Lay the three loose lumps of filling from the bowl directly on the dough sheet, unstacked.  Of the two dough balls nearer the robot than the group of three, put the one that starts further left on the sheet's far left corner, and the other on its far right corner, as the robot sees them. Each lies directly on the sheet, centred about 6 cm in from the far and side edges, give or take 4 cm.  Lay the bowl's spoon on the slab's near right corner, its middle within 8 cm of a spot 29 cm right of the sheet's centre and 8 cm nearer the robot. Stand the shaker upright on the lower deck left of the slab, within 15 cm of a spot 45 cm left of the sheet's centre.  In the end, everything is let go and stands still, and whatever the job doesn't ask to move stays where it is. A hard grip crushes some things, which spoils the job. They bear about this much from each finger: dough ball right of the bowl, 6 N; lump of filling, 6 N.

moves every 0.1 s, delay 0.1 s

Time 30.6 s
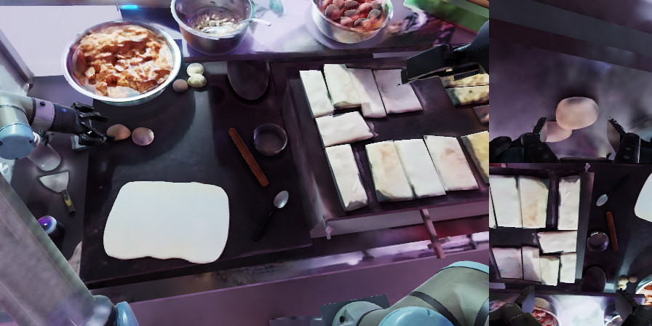C563 R579589336492589545401500483087 L414714383564572527461500592070

L511513506499499502500
L508508504
L506506503
L505504501
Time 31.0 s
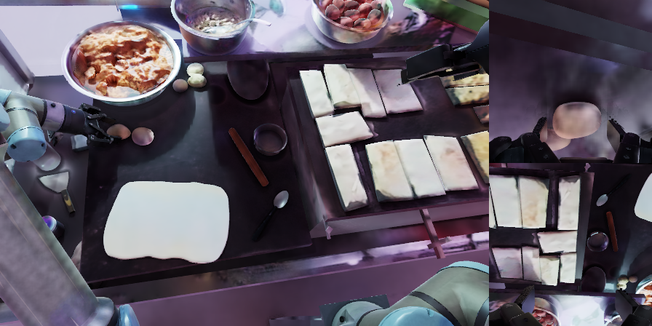C563 R579589336492589545401500483087 L417717385563573527460500592070

L504504501500500500460
L502501501500500500460
L501500501500500500460
L501499501500500500460
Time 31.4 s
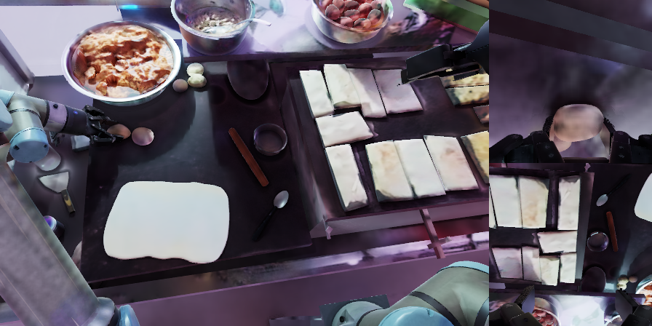C563 R579589336492589545401500483087 L418719385563573527460500592052

L501500500500500500460
L501500500500501500460
L501500500500501500460
hold
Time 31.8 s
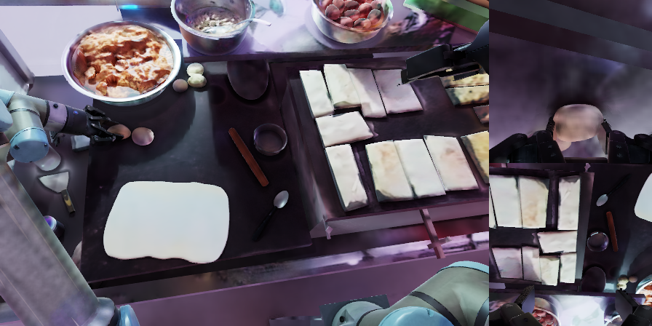C563 R579589336492589545401500483087 L418718385563573527461500592049

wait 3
L500497500
L500495500
L500489499
L499484498
